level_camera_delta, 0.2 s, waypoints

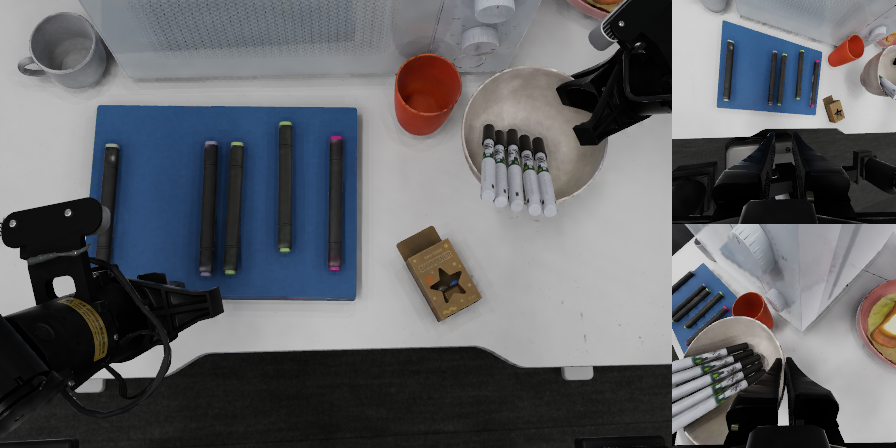R 243 727 311, -53 81 27, 68 21 70, 6. L -148 645 86, 25 92 31, 95 -29 11, 21. Camera 856, 0 97 23, 100 0 0

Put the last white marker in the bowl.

R515526502498504501494 L500500500500500500501
